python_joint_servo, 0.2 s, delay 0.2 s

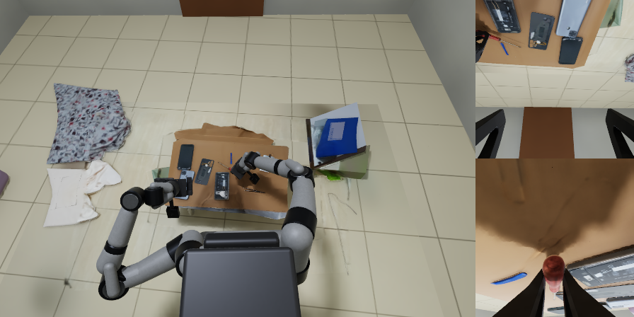R joints -64 11 -90 -65 -109 -31 4, 473 29 34, 24 35 -91, -82 57 0, 15. L joints 50 78 113 -142 16 -66 -85, 281 247 327, 58 0 -81, -1 100 0, 89. Camera -118 -5 1226, 49 2 -87, -1 -100 -2
right.servo_j([-1.118, 0.201, -1.569, -1.140, -1.895, -0.546, 0.067])
right.gripper.move(0.015)
left.servo_j([0.881, 1.364, 1.970, -2.473, 0.279, -1.159, -1.488])
left.gripper.move(0.089)

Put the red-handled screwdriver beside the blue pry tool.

right.servo_j([-1.134, 0.262, -1.477, -1.241, -1.577, -0.612, -0.281])
right.gripper.move(0.009)
